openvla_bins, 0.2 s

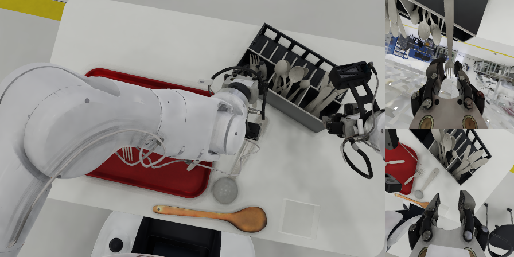R 309 -22 781, -16 -19 97, 97 -21 12, 45. L 140 -131 827, 42 -54 73, -91 -21 36, 21. Camera 998, 0 -17 -99

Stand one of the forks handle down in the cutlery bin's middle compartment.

128 128 128 128 128 128 96 147 125 118 147 128 148 0
